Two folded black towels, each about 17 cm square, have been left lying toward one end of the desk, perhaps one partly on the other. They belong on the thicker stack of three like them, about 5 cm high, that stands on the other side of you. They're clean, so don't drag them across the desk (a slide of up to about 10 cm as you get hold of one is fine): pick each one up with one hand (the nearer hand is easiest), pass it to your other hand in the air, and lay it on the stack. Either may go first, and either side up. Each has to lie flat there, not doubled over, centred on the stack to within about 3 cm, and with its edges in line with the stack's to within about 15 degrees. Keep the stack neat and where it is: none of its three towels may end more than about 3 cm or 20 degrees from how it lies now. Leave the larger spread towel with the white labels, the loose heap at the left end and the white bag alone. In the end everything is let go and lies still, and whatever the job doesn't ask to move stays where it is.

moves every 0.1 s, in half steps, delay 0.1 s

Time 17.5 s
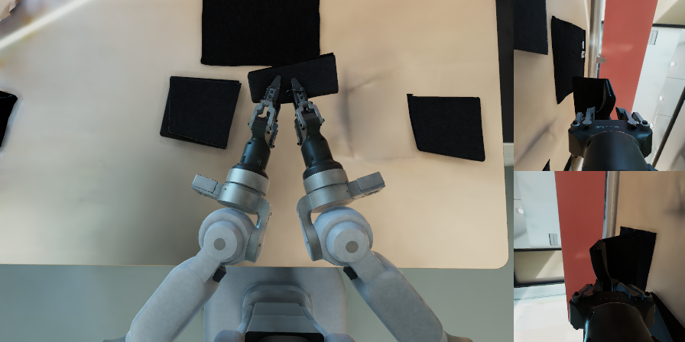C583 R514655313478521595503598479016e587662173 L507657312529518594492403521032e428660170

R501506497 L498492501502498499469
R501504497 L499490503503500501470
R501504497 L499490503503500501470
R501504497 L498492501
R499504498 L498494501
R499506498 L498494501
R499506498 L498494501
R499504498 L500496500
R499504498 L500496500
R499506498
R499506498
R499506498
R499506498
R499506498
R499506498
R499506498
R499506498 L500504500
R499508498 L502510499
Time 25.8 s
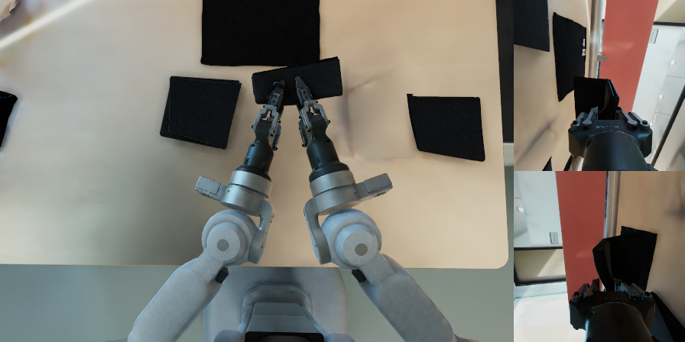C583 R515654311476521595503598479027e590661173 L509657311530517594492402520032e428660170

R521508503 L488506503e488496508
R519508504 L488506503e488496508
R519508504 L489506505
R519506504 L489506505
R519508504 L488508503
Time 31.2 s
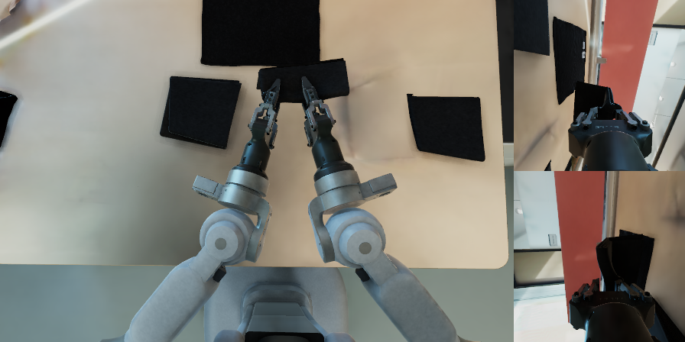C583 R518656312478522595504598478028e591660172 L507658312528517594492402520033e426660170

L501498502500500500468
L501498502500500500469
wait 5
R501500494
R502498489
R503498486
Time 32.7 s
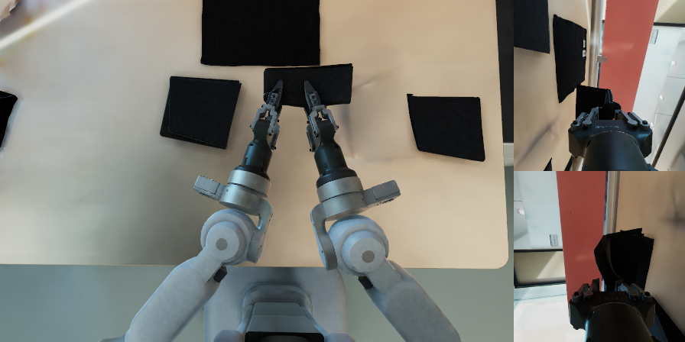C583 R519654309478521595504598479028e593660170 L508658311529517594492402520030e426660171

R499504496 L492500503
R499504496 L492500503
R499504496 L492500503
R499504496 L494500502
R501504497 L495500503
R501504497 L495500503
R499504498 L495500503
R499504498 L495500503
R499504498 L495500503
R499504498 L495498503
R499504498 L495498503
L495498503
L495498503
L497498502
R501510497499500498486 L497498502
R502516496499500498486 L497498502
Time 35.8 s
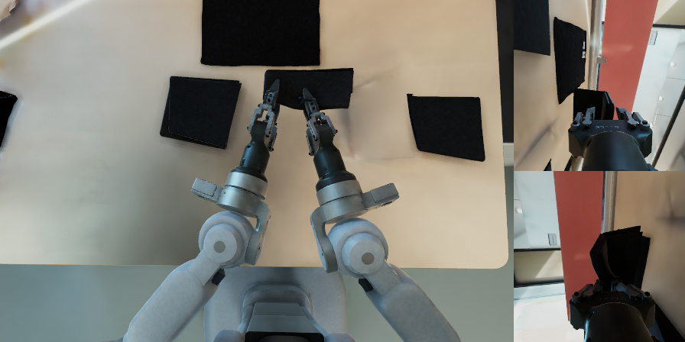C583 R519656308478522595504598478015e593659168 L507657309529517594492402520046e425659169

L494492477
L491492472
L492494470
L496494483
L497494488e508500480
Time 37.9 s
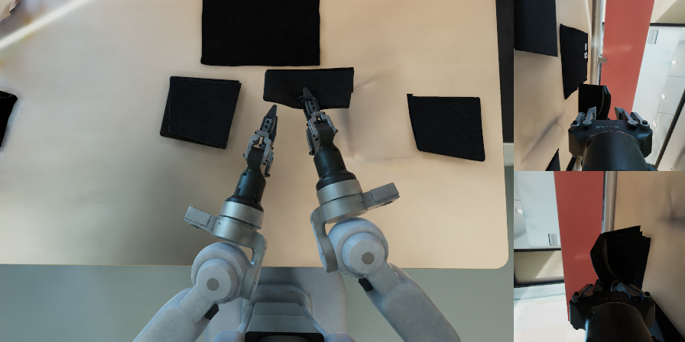C583 R519656308478522595504598478015e593660168 L507654298529520594496403522037e424658159

L522488512499502503495
L515496526e523512520
L509510528
L505510526
L506508520
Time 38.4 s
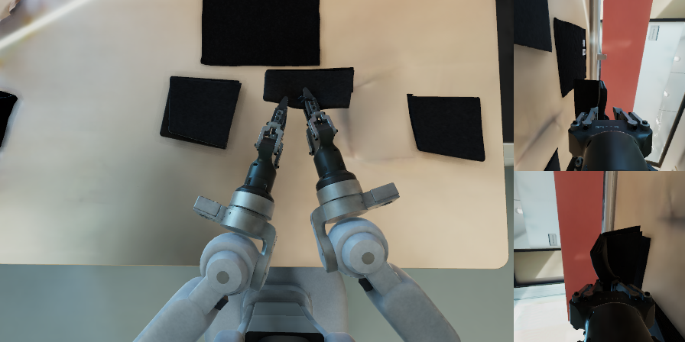C583 R519656308478522595504598478015e593660168 L510653303529520593498402522033e427660164

L505506511
L504506509
R496500498 L503508512
R496500498 L504506517
L506506516e498502523
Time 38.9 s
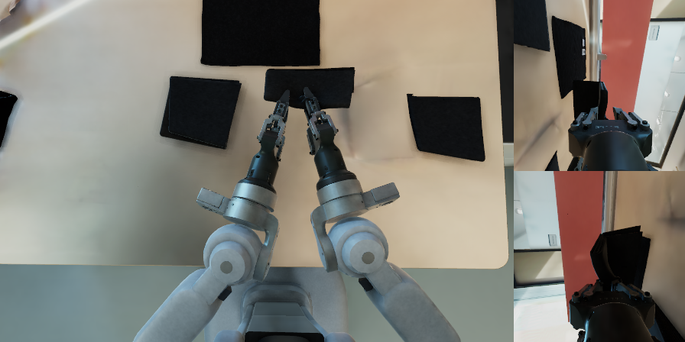C583 R519656308478522595504598478015e593660168 L511654305529521593498402522033e429660167

L503504512e495500521
L503504505
hold
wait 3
L502504506498500501495
L503506512498500501495
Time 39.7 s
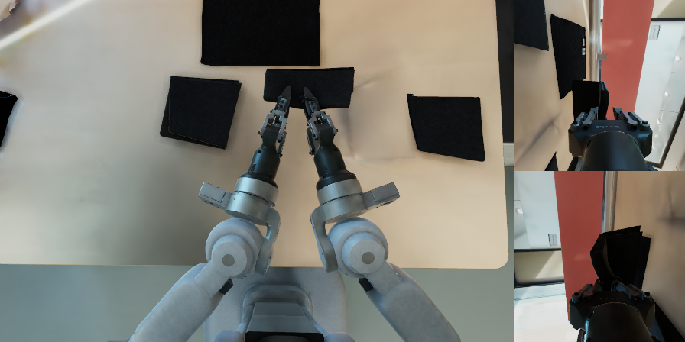C583 R519656308478522595504598478015e593660168 L512654308529521593498403523031e429661170

L504504514
L505504511
L503508505500500500487
L504514502500500500487
L503510501500500500476
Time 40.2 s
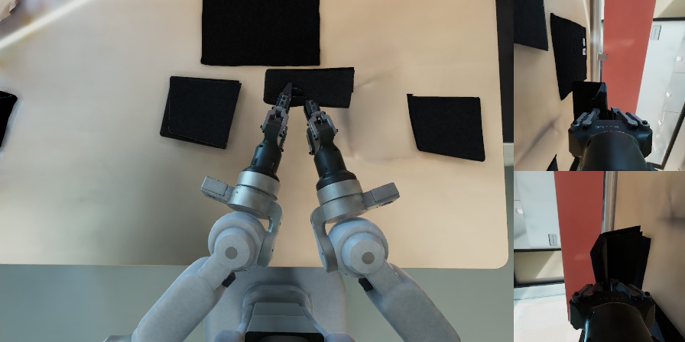C583 R519656308478522595504598478015e593660168 L512656310529521593499403523018e429661172

L502502499501500497483e493498504
L502502499499500498486e492498506
L502502499500502500487
L502500499500502500487
hold
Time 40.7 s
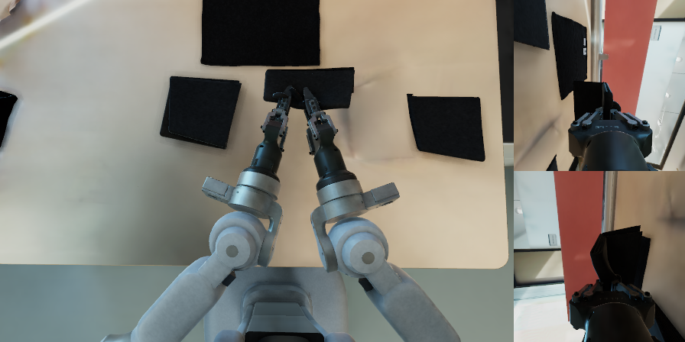C583 R519656308478522595504598478015e593660168 L513657310529521593498403523014e429661173

hold
hold
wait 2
R500498500500500500514
R500496500
R501492502500500500512
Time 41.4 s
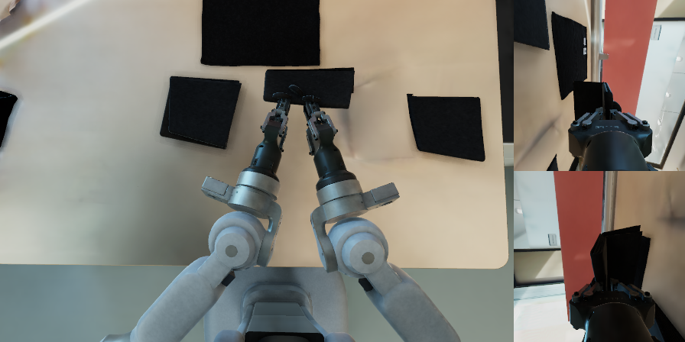C583 R519656308478522595504598478020e593659168 L513657310530521593498403523013e428661172

R501492502
R503492493
R506494487
R506496484
R504498492e493502486
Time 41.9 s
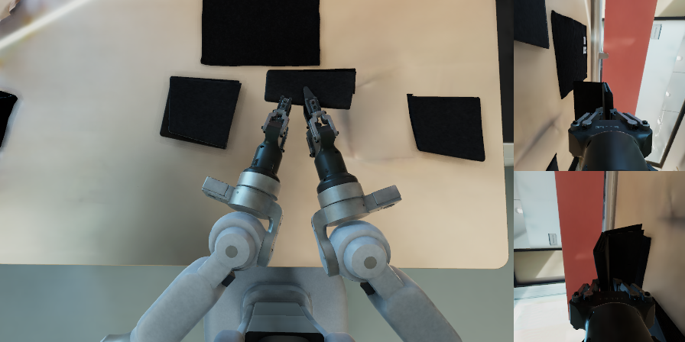C583 R519655306477522595503598478028e594659167 L513656310530521593498403523013e428661172

R506498491e490502485
R508498490
R507496488
R507496488
R506498494
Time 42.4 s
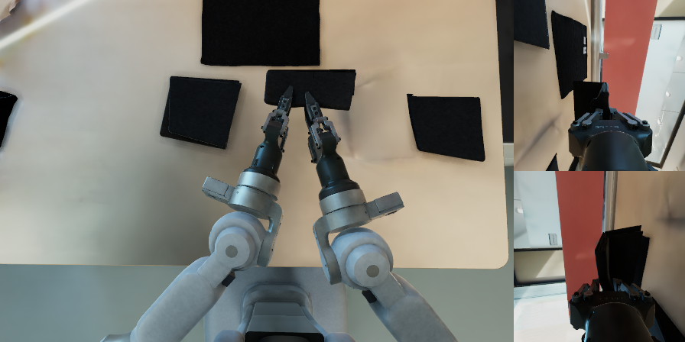C583 R520654303477522595503598478028e593659164 L513657310530521593498403523013e428661172

R503498498
hold
hold
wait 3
R508494473
R517486446
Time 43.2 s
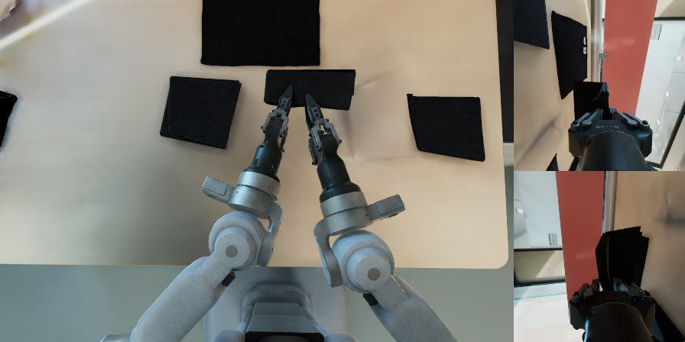C583 R521654301478522595504597478028e595658161 L513657310530521593498403523013e428661173

R527490436500502500521
R539498440497502499521e522472425
R532504457497502499515e510478440
R542512477496504501500 L475502512498500501490
R558524485496504501500 L449506525
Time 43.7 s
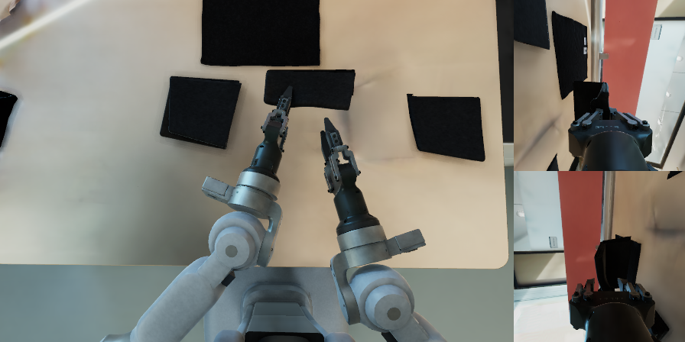C583 R529653289480524595503597476049e601652148 L511658310530522593498403524013e427660173

R569526488496504498500 L435504532499498503490
R544522490 L460502520
R544518490497502499500e510480469 L459504518
R554524488496504501500e513474462 L448508523498502501490
R570530487493506500500 L429510531498500504490
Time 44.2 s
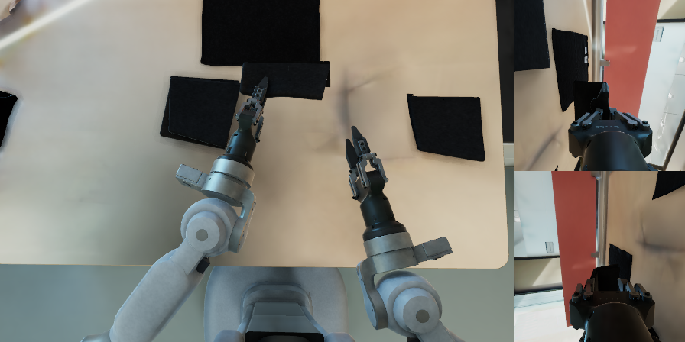C583 R542657287483526595502597474049e606646141 L499659316529523593499403524013e421658173

R542520491 L460504520
R542518491496502498500 L460504520498498501490
R554524488496504501500 L451506523496500501490
R569530488494506499500 L432506531
R542524491 L458502521e493496500
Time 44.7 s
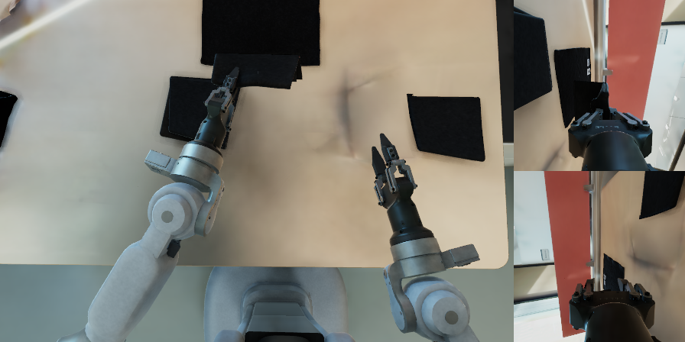C583 R558663284487530594501595470049e612638133 L484661323529526592501404527013e414655175

R542522491 L460506520499500503490e496498501
R555526489496502501500 L451510523497500502490
R573536487493506497500e502474470 L431512530
R545520492e494488477 L457504519
R544522490496504501500 L457506519498500501490
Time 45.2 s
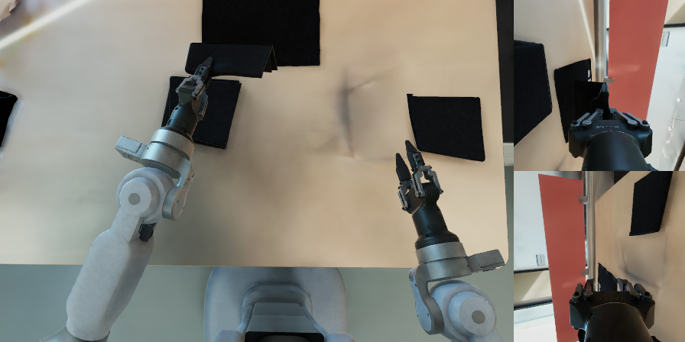C583 R570668281490533594501594467049e614632128 L471663328527528592502404528013e410653176

R554526488496504501500 L449506525497502502490
R568532486494506499500 L429508533
R547524490494504499500 L455506523e496498508
R548522489494504499500 L463516517498498501490e501500504
R559528487496504501500 L462520516497500502490
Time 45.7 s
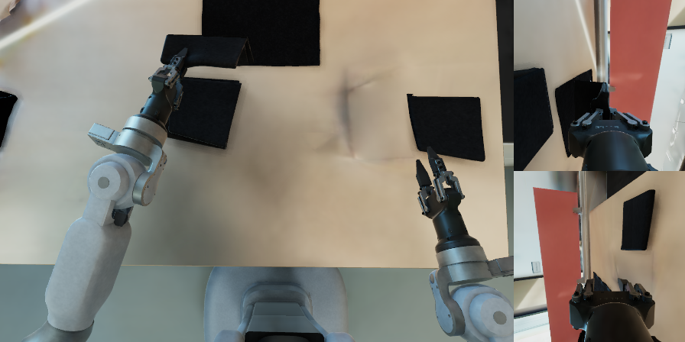C583 R582673279493536593499593464049e615628124 L460665334528530591504405530013e406650178

R572534485494504499500 L453524520
R547524490494504499500 L468514514
R547520490496504498500e493496490 L489528502496498501490
R557526488496504501500e492494488 L499538498494500499490
R574534484493506500500 L499548496494500499490
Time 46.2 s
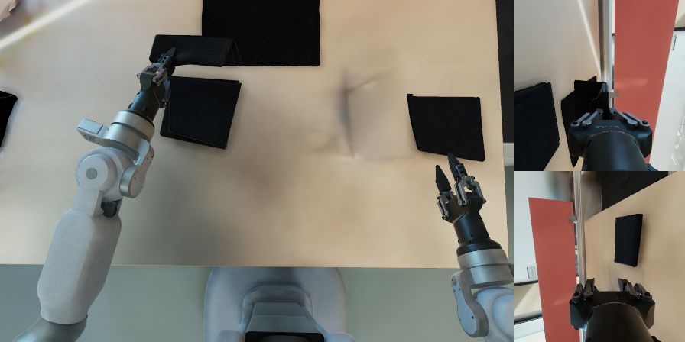C583 R596678277496539592498592461049e616625122 L453671336527533591505406533013e405650179

R547522490496504501500 L499530498
R542526494496504501500 L503514498
R552538494496504501500 L504502499
R545532496496504498500 L504500499
R528538503 L504500499
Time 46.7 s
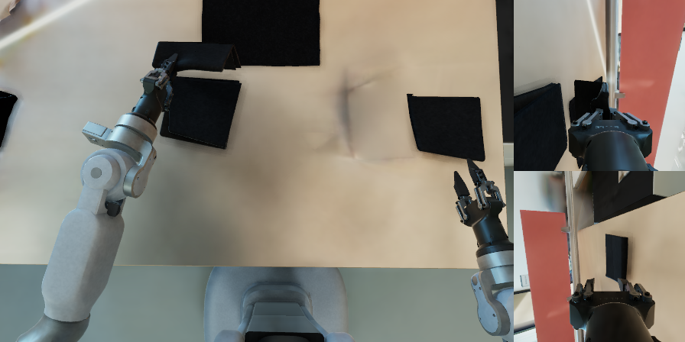C583 R609685275499543590497590457049e616624122 L452675336527534590504406534013e406650179

R517542510
R516546509
R509528503e490518507
R505522504e489518505
R502524506
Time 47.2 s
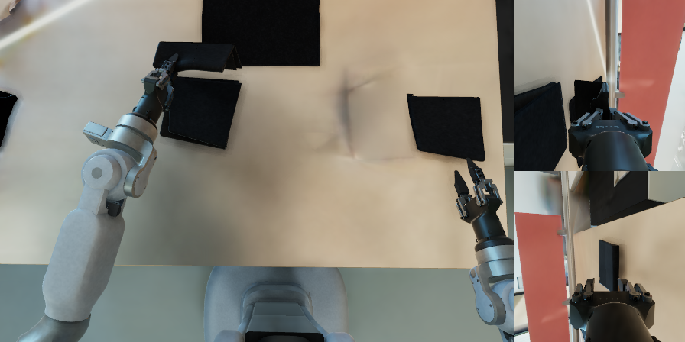C583 R611692277500543590497590457049e616628125 L453675336527534590504406534013e406650179

R500524507
R499522506
R501518504
R501518504
R501518504
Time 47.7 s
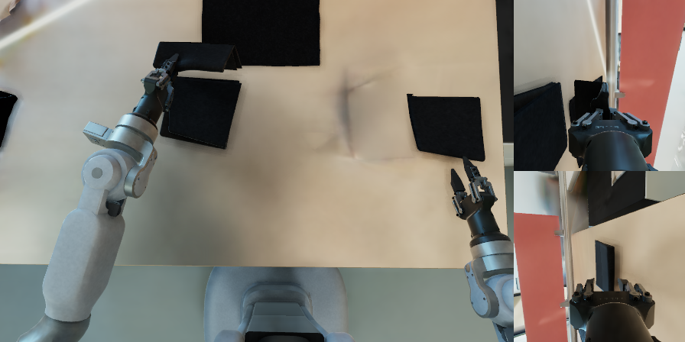C583 R612697278500543590497590457049e615630126 L453675336527534590504406534013e406650179

R499518503
R498512501
R498506501
hold
hold
